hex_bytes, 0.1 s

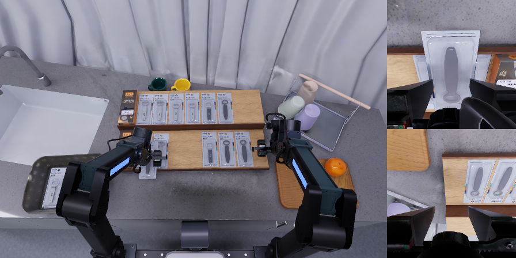R 282 860 375, 0 91 42, -100 0 0, 58. L -192 926 352, 1 97 26, -100 1 1, 52. Camera 1035, -1 88 47, 100 1 0

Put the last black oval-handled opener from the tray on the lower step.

80080080080080080053B7C975081A800800800DD9
